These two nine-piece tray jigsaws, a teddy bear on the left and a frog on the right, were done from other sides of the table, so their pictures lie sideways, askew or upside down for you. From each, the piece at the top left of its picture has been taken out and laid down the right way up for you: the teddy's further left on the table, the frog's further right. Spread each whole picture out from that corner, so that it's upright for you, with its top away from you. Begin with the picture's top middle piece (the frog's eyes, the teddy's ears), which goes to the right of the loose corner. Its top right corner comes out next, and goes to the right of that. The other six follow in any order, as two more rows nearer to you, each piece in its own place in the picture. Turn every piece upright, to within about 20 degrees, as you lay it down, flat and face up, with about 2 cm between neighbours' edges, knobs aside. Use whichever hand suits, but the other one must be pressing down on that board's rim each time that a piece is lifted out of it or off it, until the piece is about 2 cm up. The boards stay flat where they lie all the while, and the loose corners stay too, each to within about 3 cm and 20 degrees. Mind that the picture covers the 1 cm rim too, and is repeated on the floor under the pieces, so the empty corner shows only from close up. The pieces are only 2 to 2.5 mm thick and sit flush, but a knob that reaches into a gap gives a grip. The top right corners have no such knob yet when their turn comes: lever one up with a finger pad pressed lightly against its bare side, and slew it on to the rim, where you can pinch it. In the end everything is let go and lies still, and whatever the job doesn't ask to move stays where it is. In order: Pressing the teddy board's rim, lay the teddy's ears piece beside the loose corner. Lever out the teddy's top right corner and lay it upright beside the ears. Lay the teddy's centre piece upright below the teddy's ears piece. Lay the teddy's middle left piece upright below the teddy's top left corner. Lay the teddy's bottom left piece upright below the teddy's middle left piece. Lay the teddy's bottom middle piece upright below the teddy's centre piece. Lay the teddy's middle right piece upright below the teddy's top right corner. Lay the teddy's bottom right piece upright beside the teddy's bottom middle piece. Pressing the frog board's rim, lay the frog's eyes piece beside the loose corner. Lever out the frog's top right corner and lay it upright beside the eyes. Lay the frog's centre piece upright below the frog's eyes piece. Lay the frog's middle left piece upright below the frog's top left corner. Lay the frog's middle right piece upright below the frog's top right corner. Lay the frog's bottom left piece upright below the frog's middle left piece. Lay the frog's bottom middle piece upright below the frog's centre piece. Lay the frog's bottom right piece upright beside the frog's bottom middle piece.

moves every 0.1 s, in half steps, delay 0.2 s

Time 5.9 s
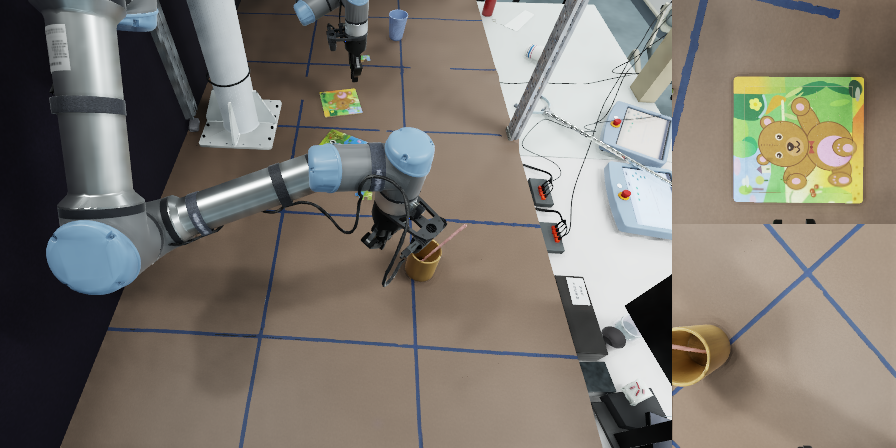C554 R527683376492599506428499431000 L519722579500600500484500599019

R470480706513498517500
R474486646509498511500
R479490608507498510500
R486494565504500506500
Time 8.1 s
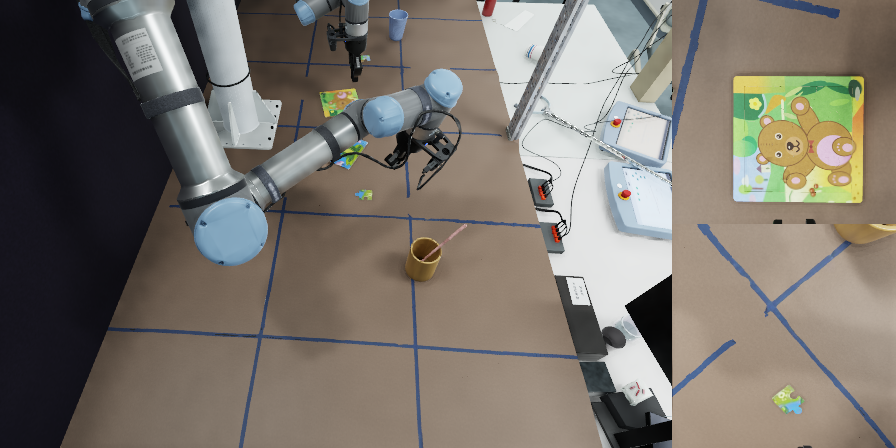C554 R542696446479595522431501428000 L519722579500600500484500599019

R528574709513498511500
R511584760517496515500
R503562700513498511500
R483572756517496517500
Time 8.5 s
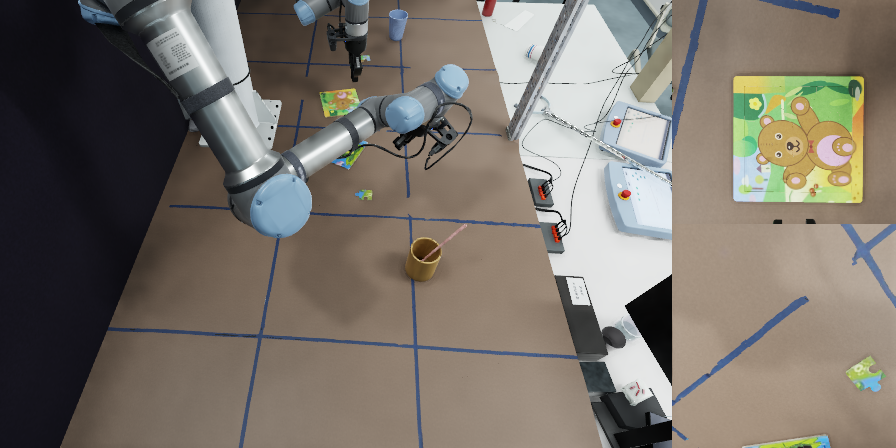C554 R548707476473592528432503427000 L519722579500600500484500599019

R481552698513498513500
R458560749515496519500
R431558785518496523500
R437546735515496519500
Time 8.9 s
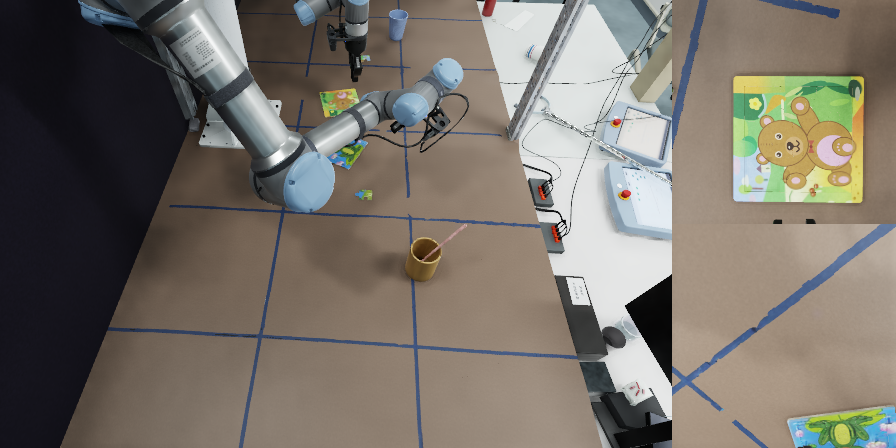C554 R548715503468588534432503426000 L519722579500600500484500599019

R415542754515496521500
R400534751516496523500
R419524696511496517500
R410518688511496519500
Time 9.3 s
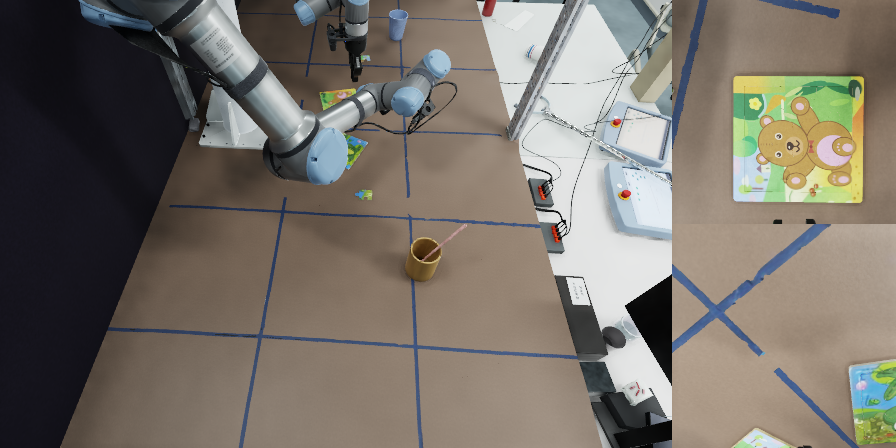C554 R540721533460583539433502426000 L519722579500600500484500599019

R416512662509496517500
R428508629507498514500
R450504590505498510500
R469502554502498506500
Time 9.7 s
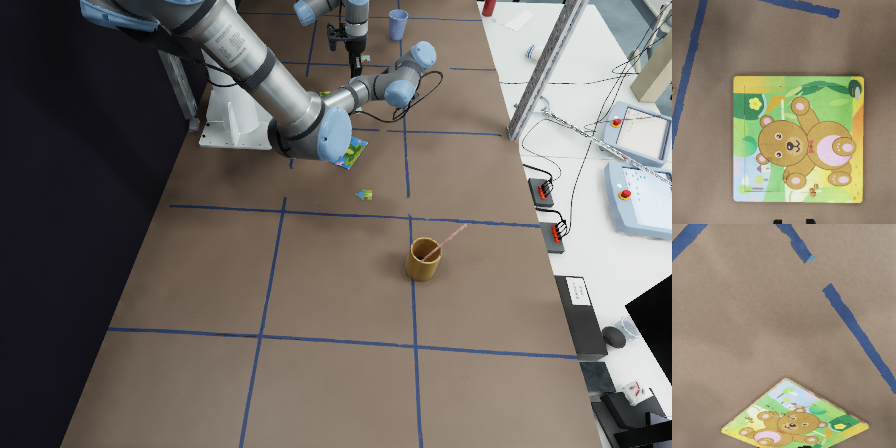C554 R530724557453578542434501425000 L519722579500600500484500599019

R484500529
R493500514
R496500506
hold
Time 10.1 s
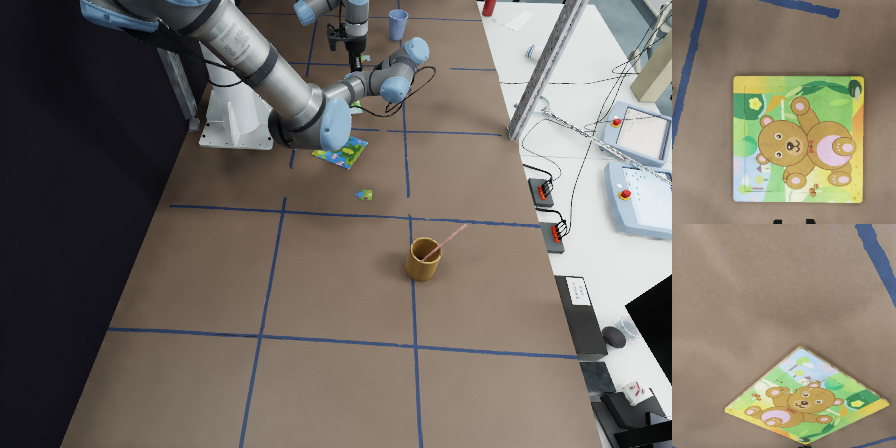C554 R525724565450575542435500424000 L519722579500600500484500599019

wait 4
R502512500
R506544500
R510582499
R510614495
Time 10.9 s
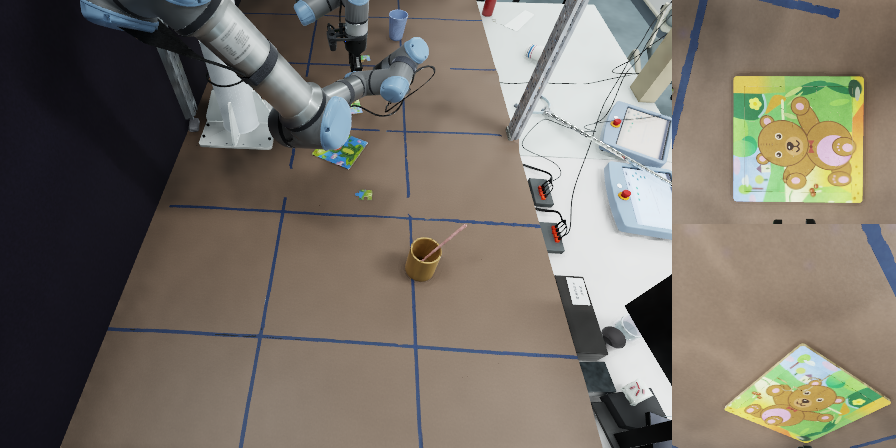C554 R524725566450575542435499424000 L519722579500600500484500599019

R505626490
R501610488
R499578490
R499548492
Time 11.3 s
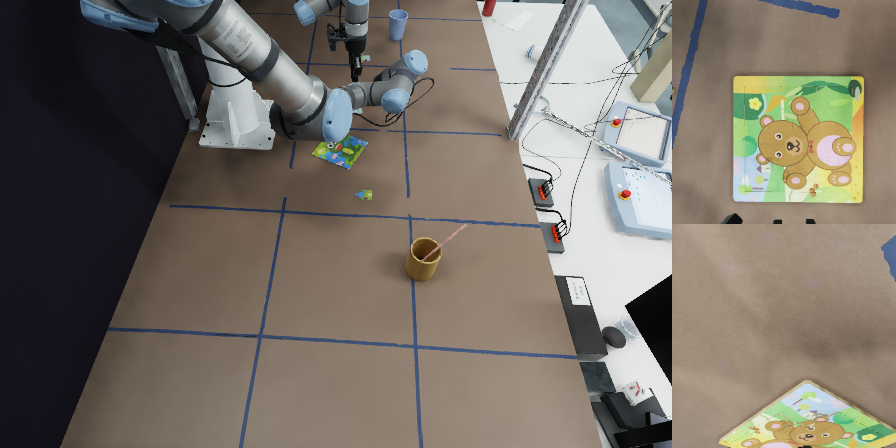C554 R525736565450575542435499424000 L519722579500600500484500599019

R500526496
R500512498
R500506500
hold
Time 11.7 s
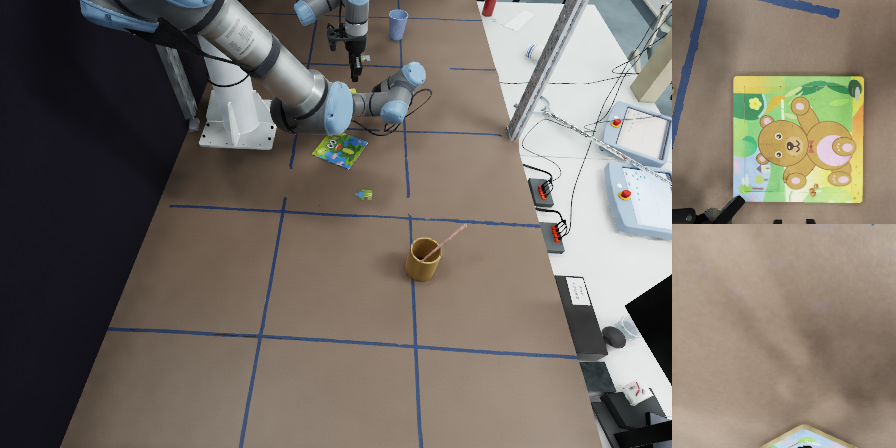C554 R525744564450575542435499424000 L519722579500600500484500599019

hold
hold
hold
hold
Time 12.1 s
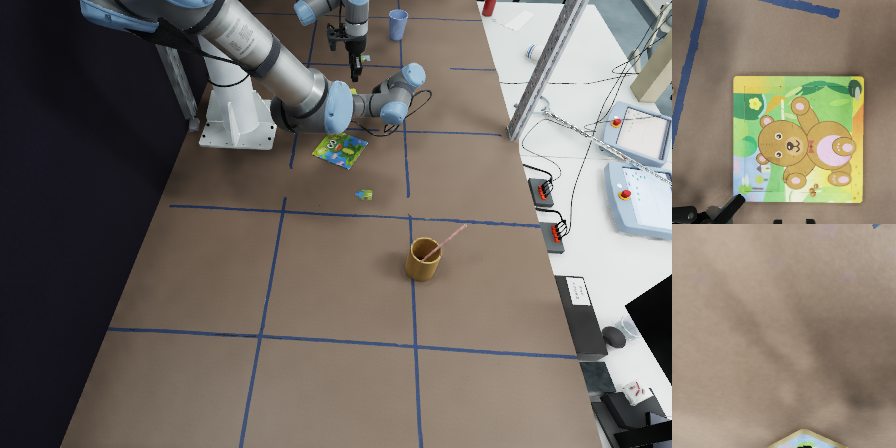C554 R525744564450575542435499424000 L519722579500600500484500599019

R498500500
R496500502
R496502502
R494504502
R494504502
R496504500
R496506500
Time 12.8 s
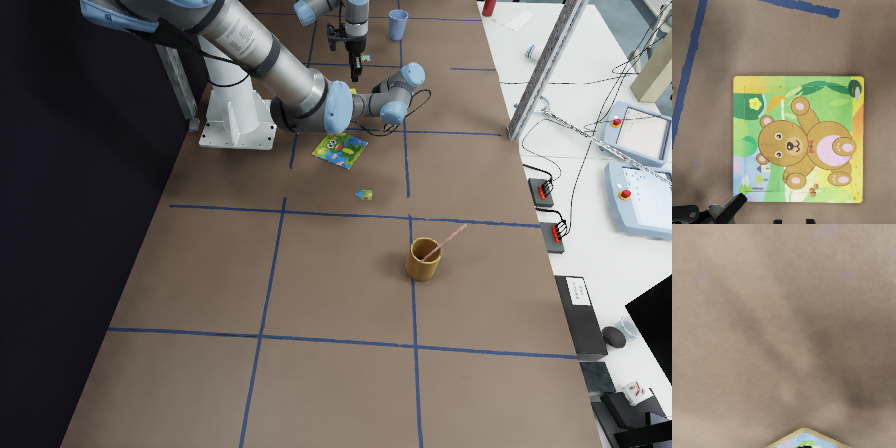C554 R525745565450575542435500424000 L519722579500600500484500599019

R498508498
R498508498
R500508500
R500508500
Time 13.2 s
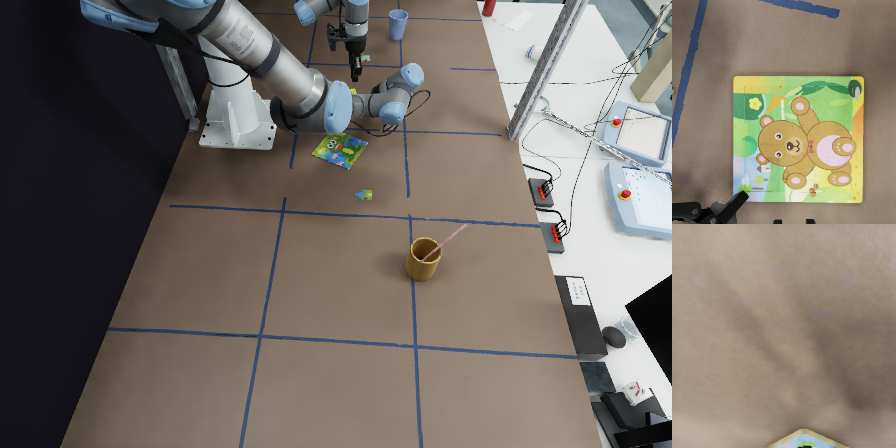C554 R524745565450575542435500424000 L519722579500600500484500599019

R500506500
R500506500
hold
hold
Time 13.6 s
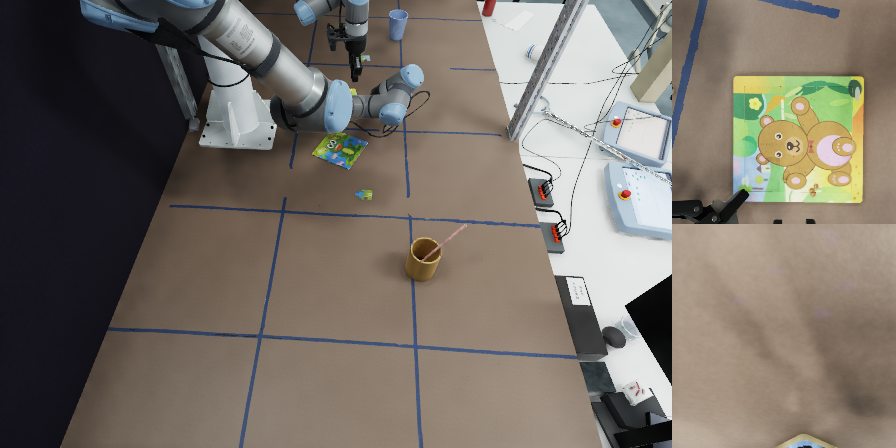C554 R524746565450575542435500424000 L519722579500600500484500599019

hold
hold
hold
hold
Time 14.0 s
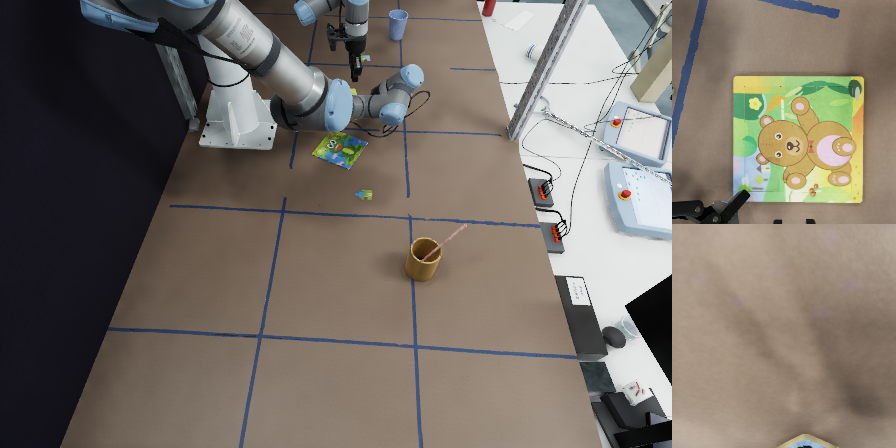C554 R525746565450575543435500424000 L519722579500600500484500599019

hold
R500504498
R500506498
R500506498
R500506496
R500506496
R498506496
R498506496
R498506496
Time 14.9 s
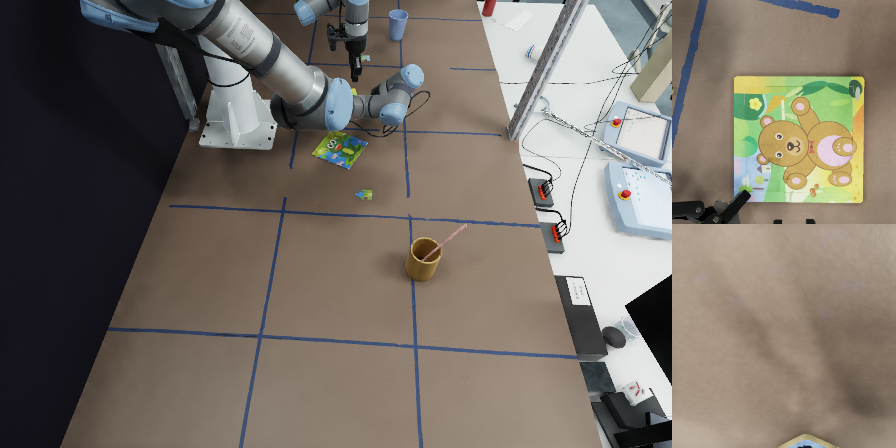C554 R525746565450575543435500424000 L519722579500600500484500599019

R500506496
R500506496
R500506496
R498508496
R498508496
R498508496
R498506496
R498506496
R498506496
R498506496
R498506496
R500508494
R500508494
R500510494
R500508494
R500508494
R500508494
R500508494
R500508494
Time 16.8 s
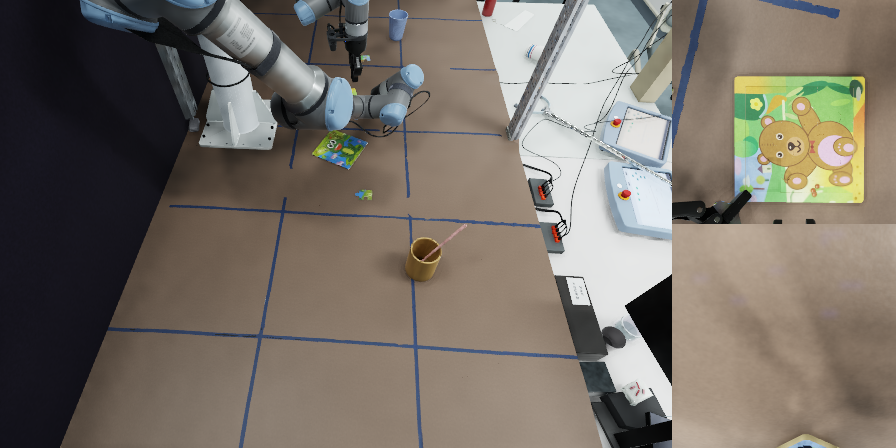C554 R525746566450575543435500424000 L519722579500600500484500599019

R500508494
R500508494
R500508494
R500508494 L499528488
R500508494 L494592464
R500508494 L484652441
R500508494 L480668437
R500508494 L483634451
R500508494 L486590467
R500508494 L493550482
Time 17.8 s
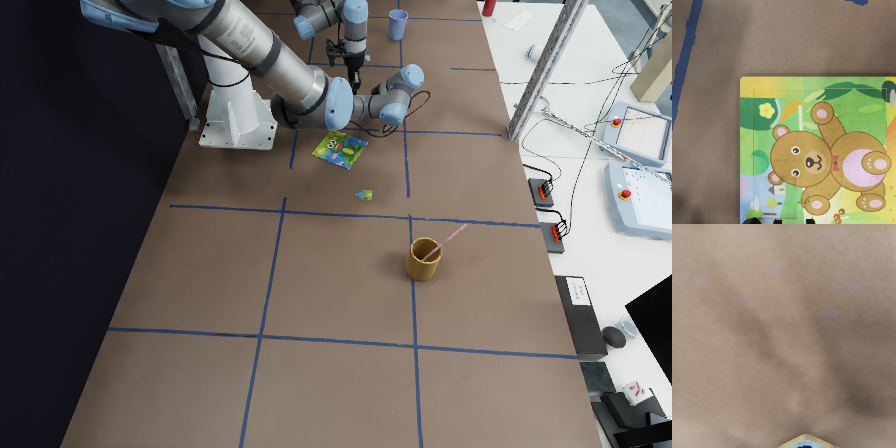C554 R525746566450575543435500424000 L518736574500600500484500599019

R500508494 L495524490
R500508494 L498510496
R500508494 L500504498
R500508494
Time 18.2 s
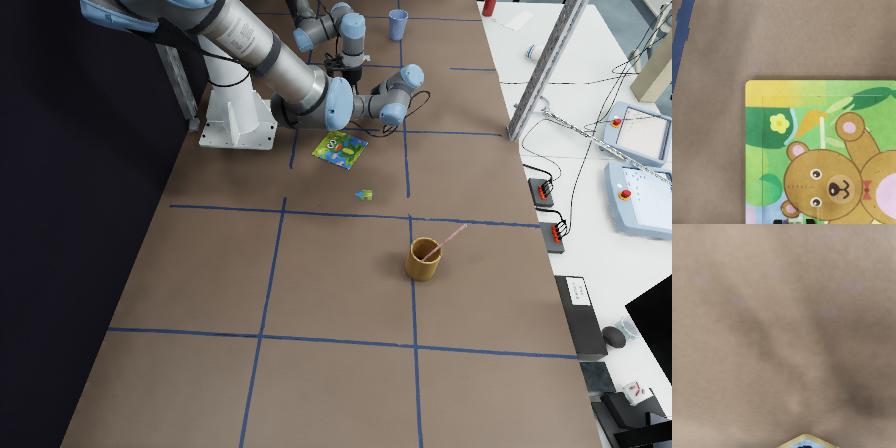C554 R525746566450575543435500424000 L517745571500600500484500599019

R500508494
R500508494
R500508494
R500508494 L502500500
R498508494 L502502500
R500508494 L502504498
R498508494 L502506498
R500508494 L502506500
R500508494 L502506500
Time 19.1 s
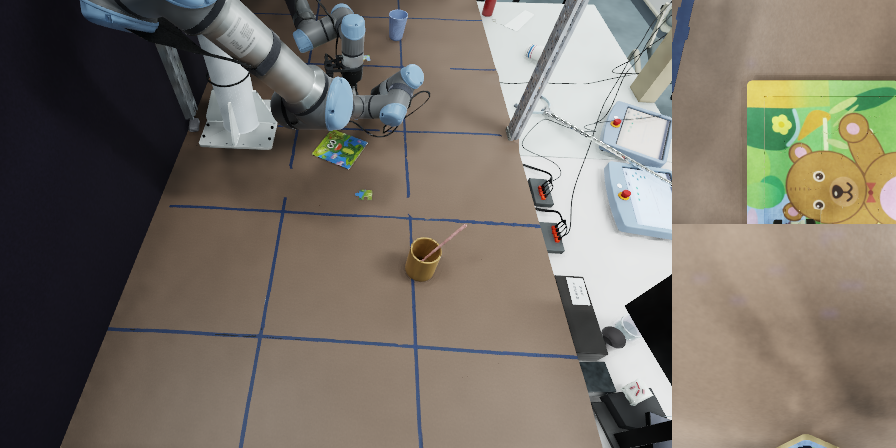C554 R525746566450575543435500424000 L517745570500600500484500599019

R500508494 L502506500
R500508494 L500508500
R500508494 L500508500
R500508494 L500508500
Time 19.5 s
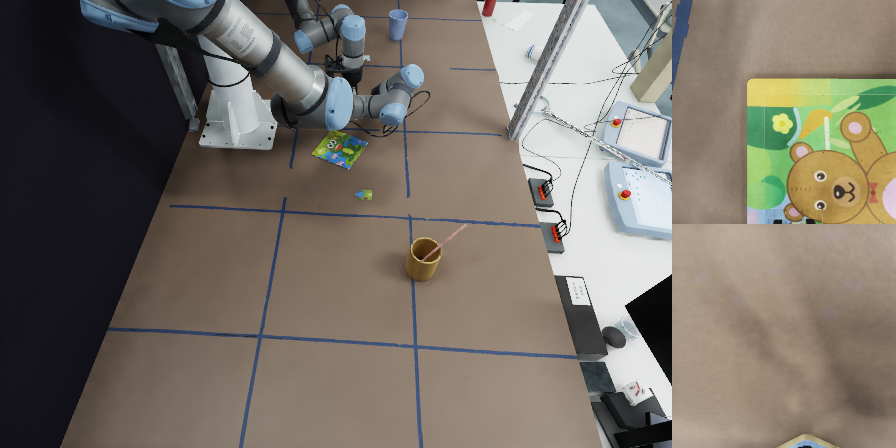C554 R525746566450575543435500424000 L517746570500600500484500599019

R498508494 L500508500
R498508494 L500506500
R500508494 L500504500
R500508494 L498504500
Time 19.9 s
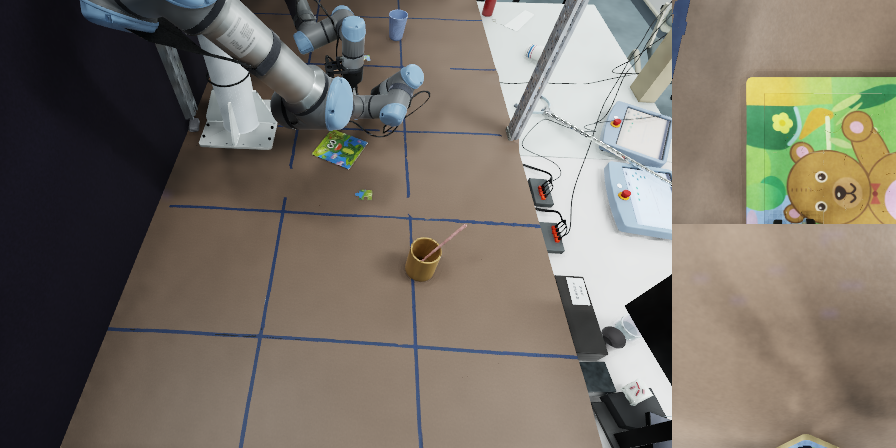C554 R525746566450575543435500424000 L517747570500600500484500599019

R500508494
R500508494 L498504500
R498508494
R498508494
R498508494 L500502500
R500508494 L500504502
R500508494 L500500500
R500508494
R498508494 L500498500
R498508494
R498508494 L498498502
R500508494 L498496502
R500508494 L496496502
R500508494 L496496502
R500508494
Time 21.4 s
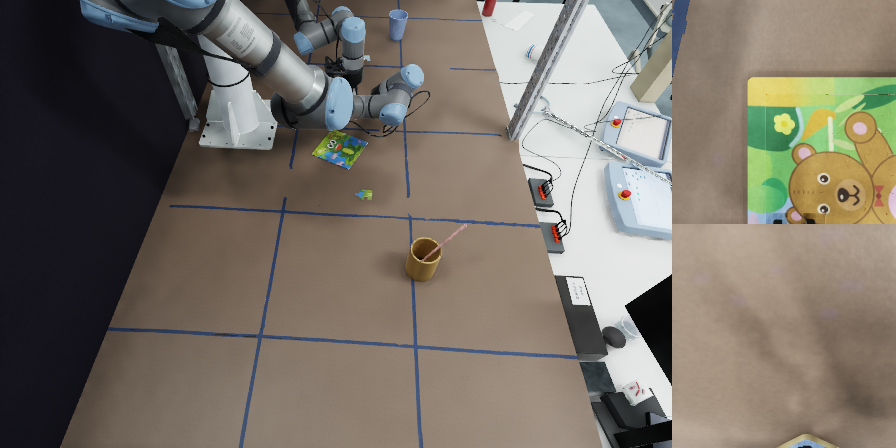C554 R525746566450575543435500424000 L517747570500600500484500599019

R498508494
R498508494
R498508494
R498508494
R499508492
R499508492
R499508492
R497508492 L500502500
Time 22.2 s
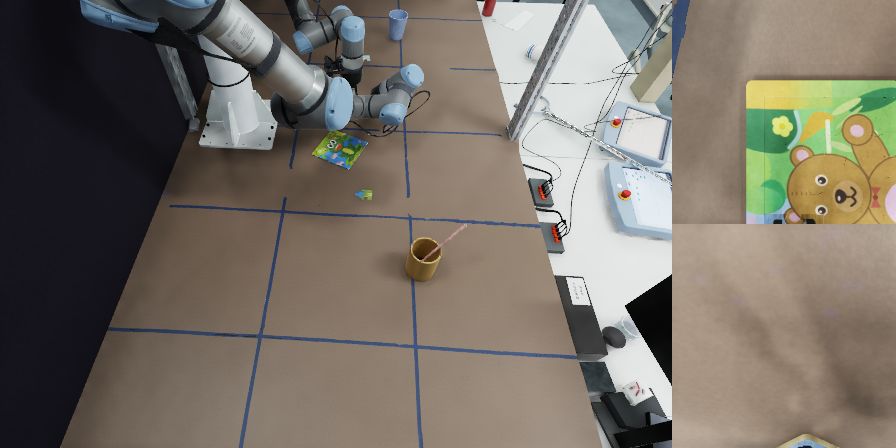C554 R525746566450575543435500424000 L517747570500600500484500599019

R497508492 L500504500
R497508492 L500504500
R499508492
R500508494
R500508494
R500508494 L500502500500500500481
R500508494 L502502500500500500481
R500508494 L502500500500500500481
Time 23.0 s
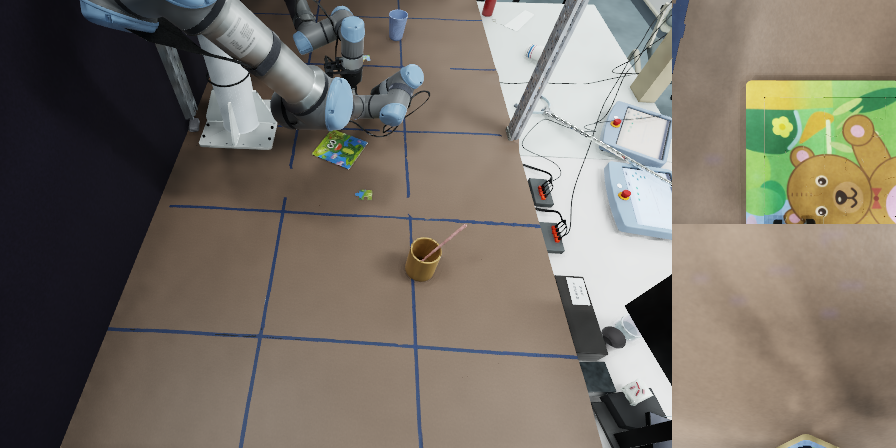C554 R525746566450575543435500424000 L517747570500600500484500599019

R499508492
R499508492 L502500500500500500490
R499508492 L500500500500500500490
R499508492 L500494500500500500490
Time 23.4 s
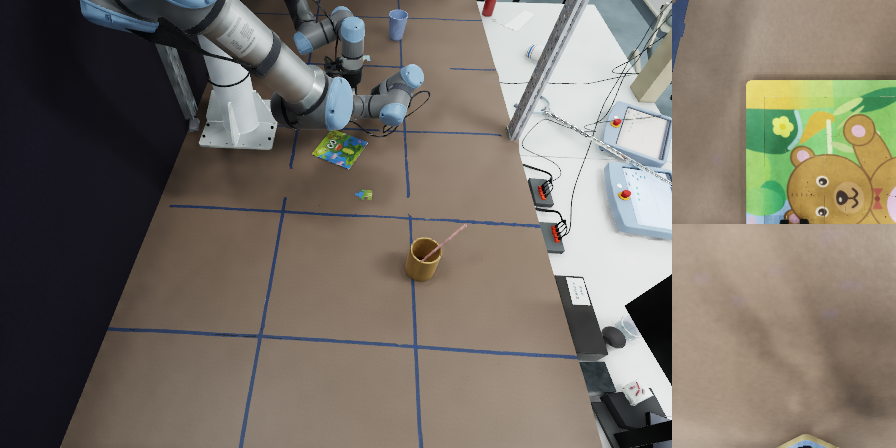C554 R525746566450575543435500424000 L517747570500600500484500599010

R500508494 L500490500
R500508494 L500464500
R499508492 L500438500
R499508492 L505428510
R499508492 L507428522
R499508492 L507446522
R499508492 L505464518
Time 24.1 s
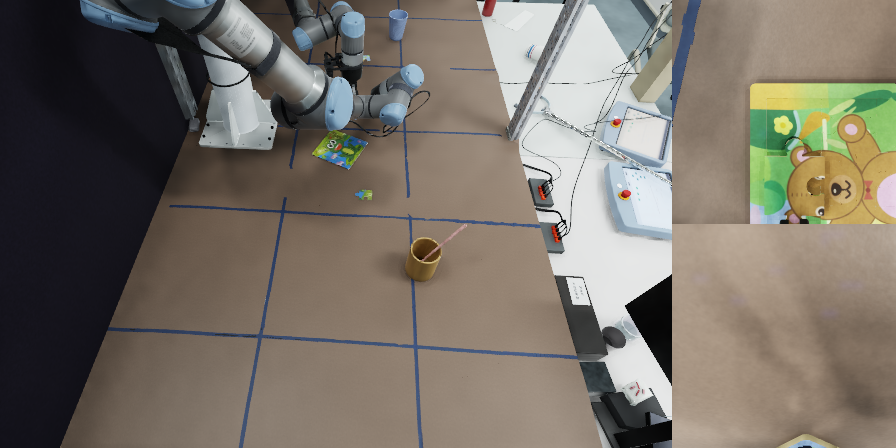C554 R525746566450575543435500424000 L517742570500600500484500599010

R499508492 L503478512
R499508492 L502488506
R499508492 L502494502
R499508492
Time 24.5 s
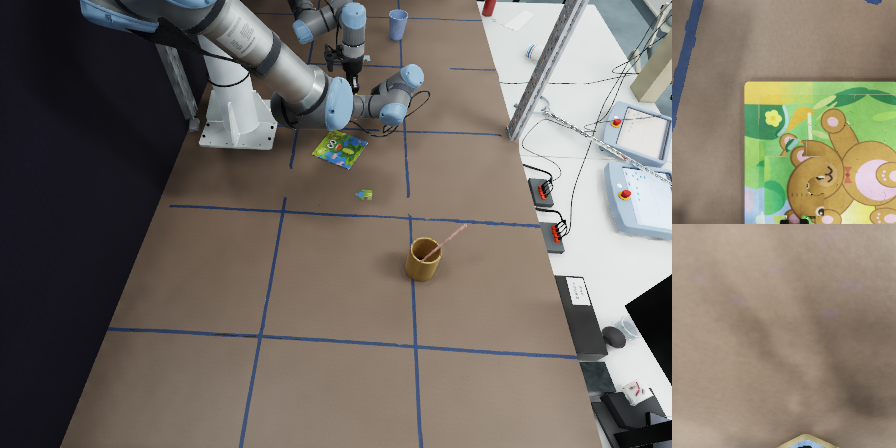C554 R525746566450575543435500424000 L517737573500600500484500599010

R499508492
R499508492
R499508492
R499508492
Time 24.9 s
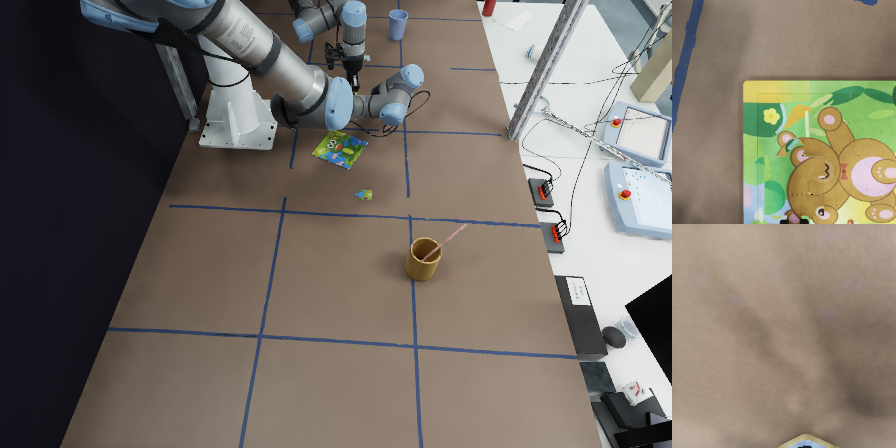C554 R525746566450575543435500424000 L517736573500600500484500599010

R499508492
R499508492
R499508492
R499508492 L500502504500496500490
R499508492 L505506520500490500490
R499508492 L515512541502478500490
R499508492 L527520570502462500490
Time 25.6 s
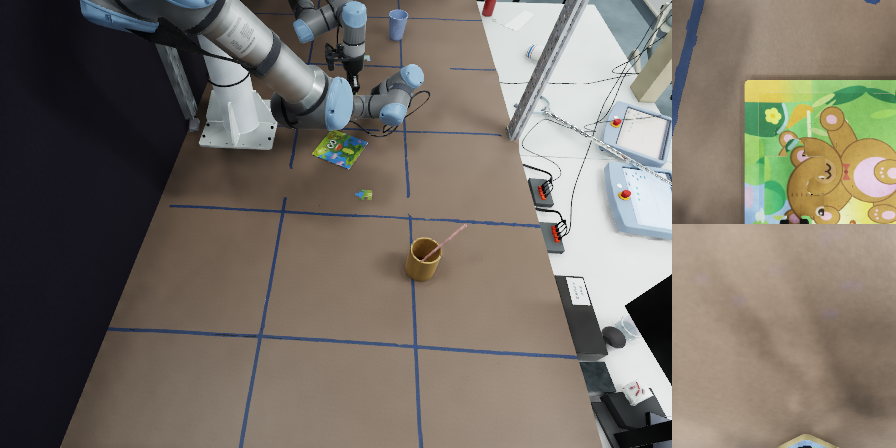C554 R525746566450575543435500424000 L518737573500600500483500599010

R499508492 L539524602502448500490
R499508492 L549530629502432500490
R499508492 L554532653500420500490
R499508492 L557532673500410500490
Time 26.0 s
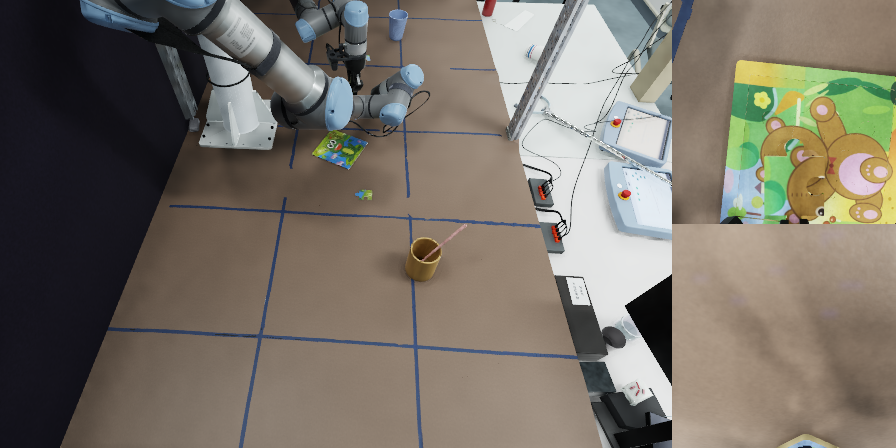C554 R525746566450575543435500424000 L520739580500600500470500595010

R499508492 L557530689500404500490
R499508492 L553528699500400500490
R499508492 L548524705500398500490
R499508492 L540518706500398500490
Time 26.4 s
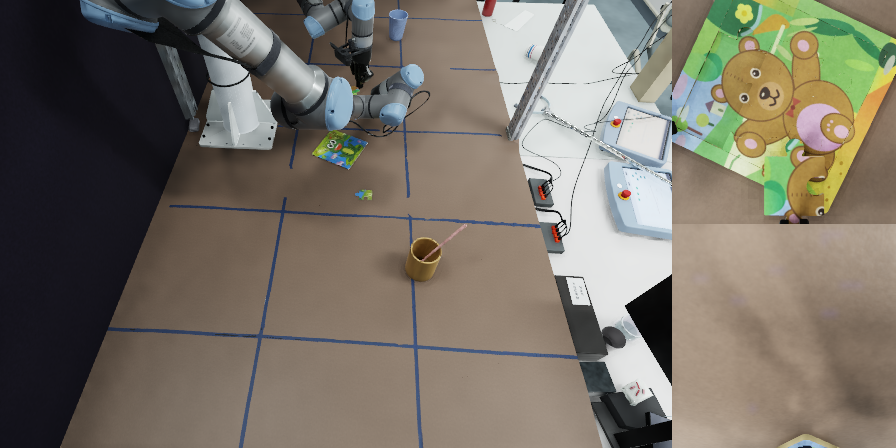C554 R525746566450575543435500424000 L527743599500600500439500579010

R499508492 L531514700500400500490
R499508492 L525508691500406500490
R499508492 L517504673500414500490
R499508492 L512500652500424500490
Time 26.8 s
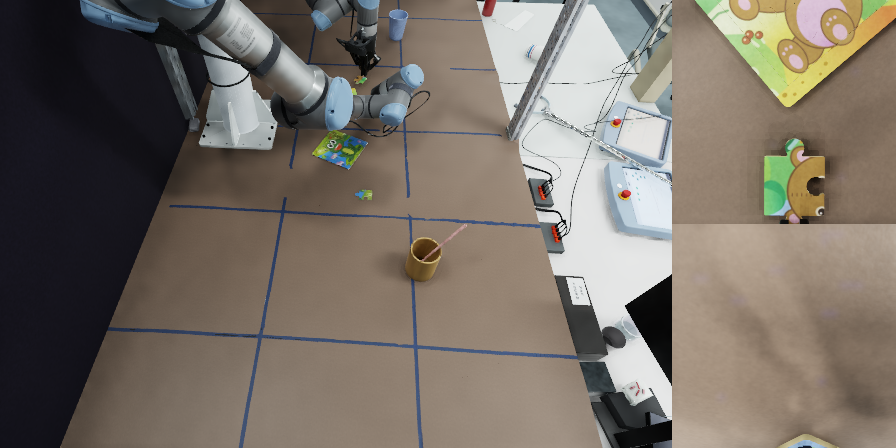C554 R525746566450575543435500424000 L532746623500600500412500547010

R499508492 L506498624500438500490
R499508492 L504498592500454500490
R499508492 L502498560500470500490
R499508492 L500498536500482500490
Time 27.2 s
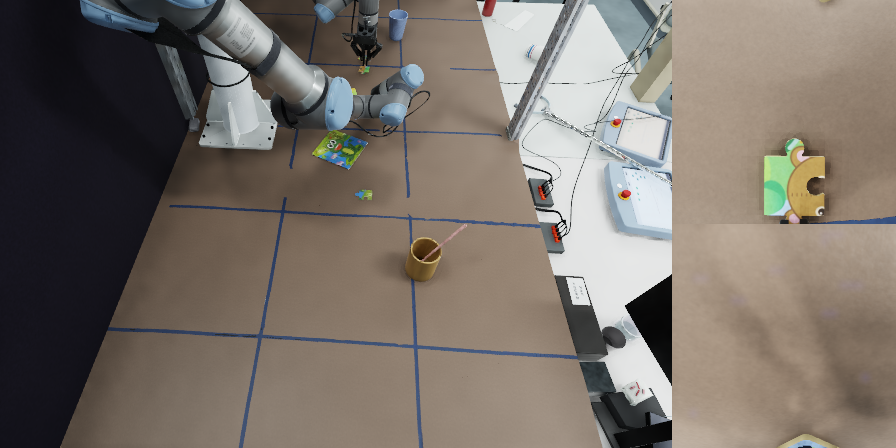C554 R525746566450575543435500424000 L533746641500600500401500516010

R499508492 L499498522500490500490
R499508492 L499498512
R499508492 L501498508
R499508492 L500498506
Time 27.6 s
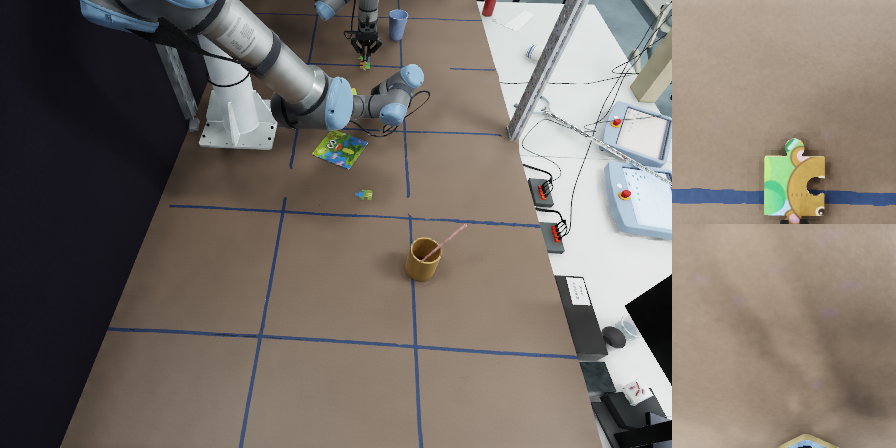C554 R525746566450575543435500424000 L534746646500600500400500507010

R499508492 L500498504
R499508492
R499508492
R499508492
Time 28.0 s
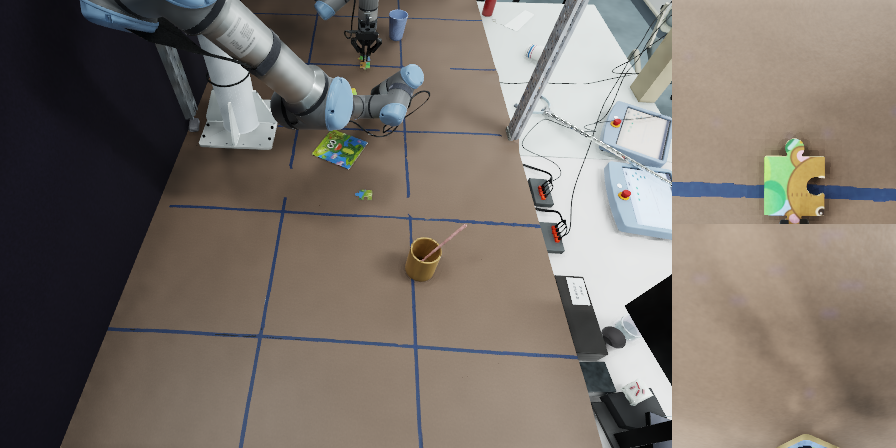C554 R525746566450575543435500424000 L534746647500600500400500506010

R499508492
R499508492
R499508492 L500504498
R499508492 L500506498
R499508492 L500508498
R499508492 L500510500
R499508492 L500510500500502500514
R499508492 L500508500500500500509
R499508492 L500504500500500500509
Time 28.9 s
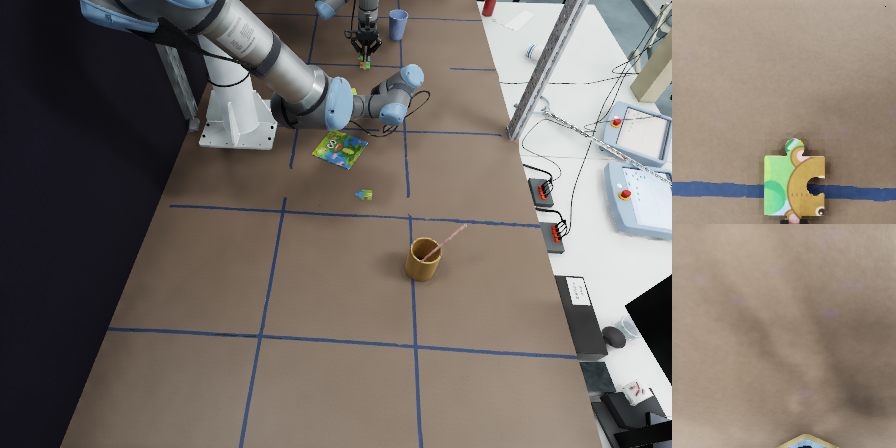C554 R525746566450575543435500424000 L534746647500600500400500506010

R499508492 L500500500500500500509
R499508492 L500482500500500500540
R499508492 L500464500500500500540
R499508492 L491440481500500500540
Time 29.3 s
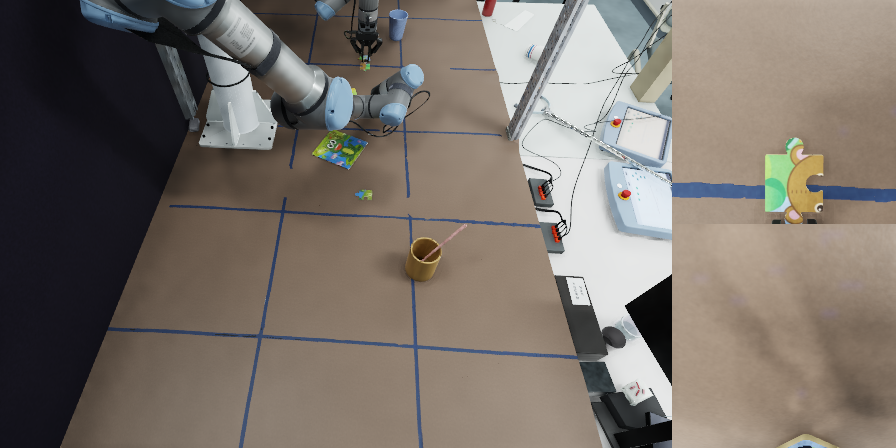C554 R525746566450575543435500424000 L534747647500600500400500506020

R499508492 L481424461500500500540
R499508492 L482436463500542500532
R499508492 L486454471500584500518
R499508492 L491472483500624500500
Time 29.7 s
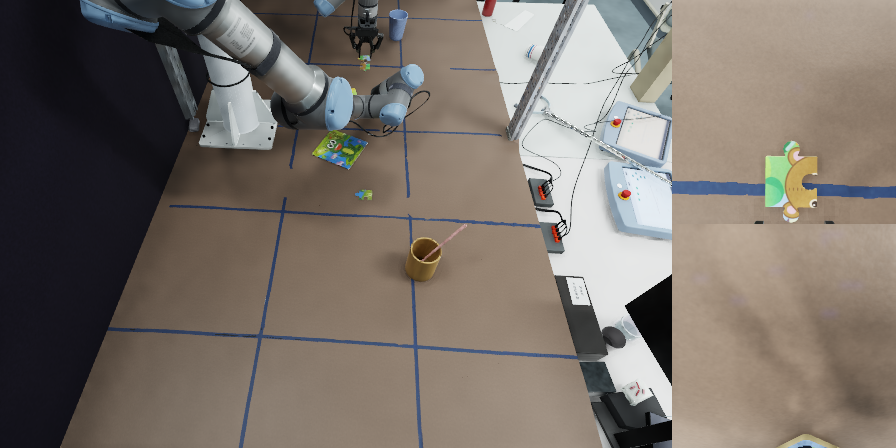C554 R525746566450575543435500424000 L533741645500600500400500507051

R499508492 L493486492500650500500
R499508492 L496494496500664500500
R499508492 L498498498502670500500
R499508492 L498498500502674500500
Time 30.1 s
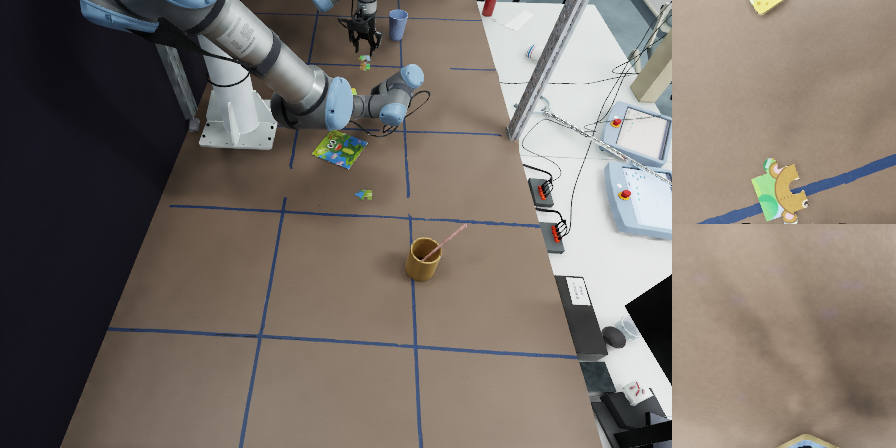C554 R525746566450575543435500424000 L532736642500600499413500549062

R499508492 L500500500500676500500
R499508492 L500500500500678500500
R499508492 L500500500500678500500
R499508492 L500500500500638500500
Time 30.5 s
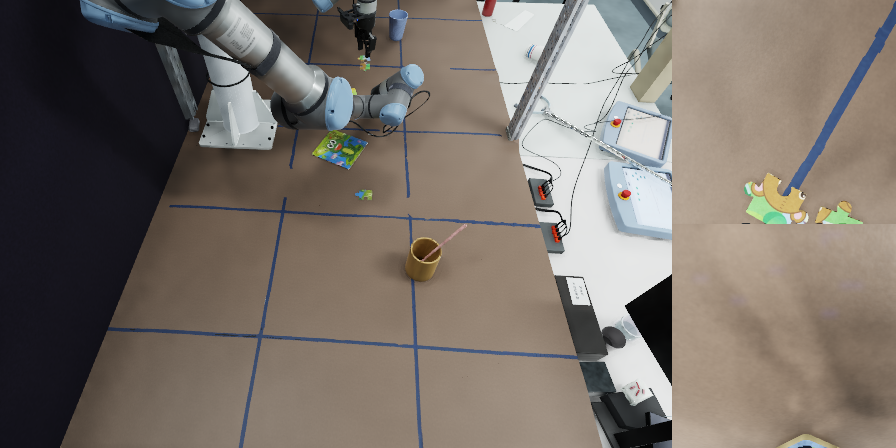C554 R525746566450575543435500424000 L532736642500600500465500594062

R499508492 L500500502500598500500
R499508492 L500500502500560500500
R499508492 L500500502500530500500
R499508492 L500500502500514500500
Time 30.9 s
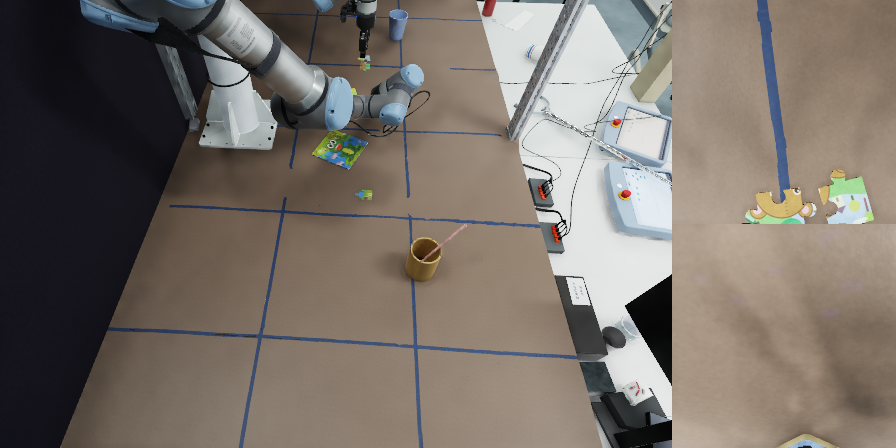C554 R525746566450575543435500424000 L531736642500600500523500597062

R499508492
R499508492
R499508492
R499508492
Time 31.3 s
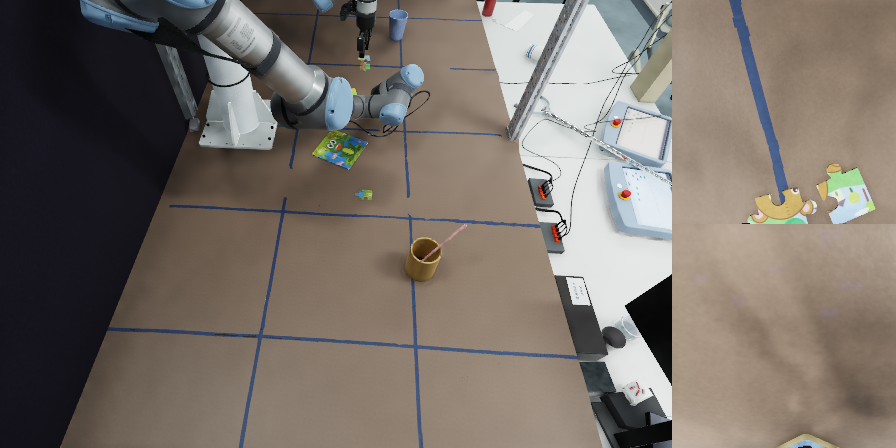C554 R525746566450575543435500424000 L531736642500600500533500595062

R499508492
R499508492 L499504488500504500500
R499508492 L493514454502518500500
R499508492 L482528405502538500500
R499508492 L464542346504562500500
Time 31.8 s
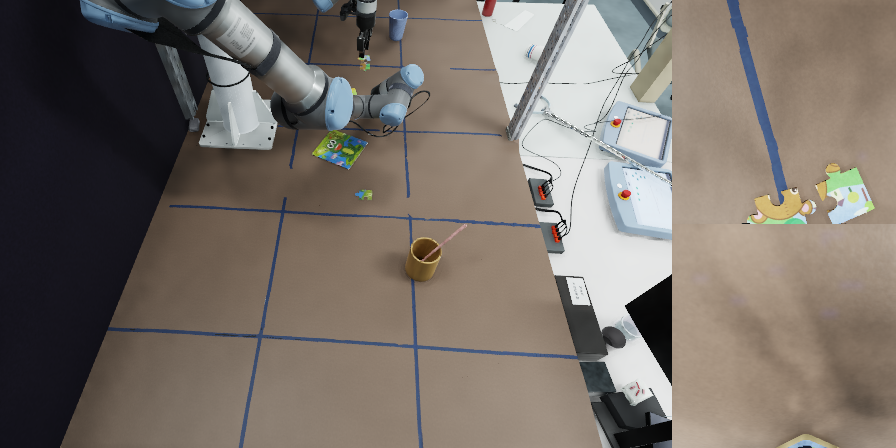C554 R525746566450575543435500424000 L532736642500600500534500594062

R499508492 L440552289504584502500
R499508492 L413556243502602502500
R499508492 L424544289502582502500
R499508492 L403538270500590500500
